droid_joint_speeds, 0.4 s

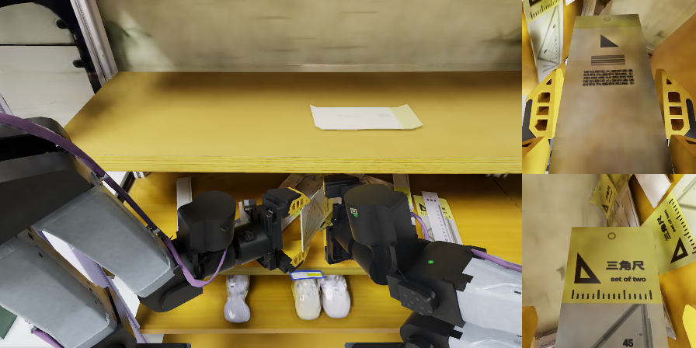R joints 42 37 6 5 27 104, 235 -119 103, 90 20 -39, -39 -6 -92, 92. L joints -54 83 8 66 6 -111, 189 -62 120, 49 -86 -15, 39 6 92, 73. Camera -155 6 526, 76 1 -65, 0 -100 -1

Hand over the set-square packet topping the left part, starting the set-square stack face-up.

[0.01, 0.18, 0.06, 0.05, 0.07, 0.03, 0.00, 0.00, -0.01, -0.01, -0.01, 0.00, -0.01, 0.29]
